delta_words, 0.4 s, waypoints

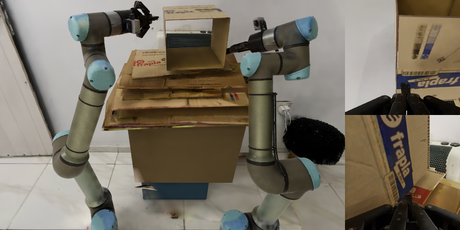R 241 300 926, -63 44 64, 75 12 65, 1. L -71 170 916, 70 3 71, -3 100 -2, 0. Camera 1213, 0 56 83, 100 -1 0

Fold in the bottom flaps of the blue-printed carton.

R right 3 up 6 near 26 tipnear 19 cw 8 tipleft 19 close 1 L down 46 near 28 tipnear 4 cw 7 tipleft 5
